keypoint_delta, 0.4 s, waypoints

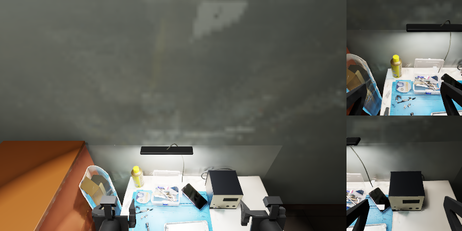R 294 627 291, -2 36 93, 100 1 1, 89. L -187 623 292, 1 35 94, 100 1 -1, 89. Base. Head 0 38. Camera 1067, 0 62 79, 100 0 0

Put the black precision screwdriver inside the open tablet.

L500500500495500500504500500 B520499500
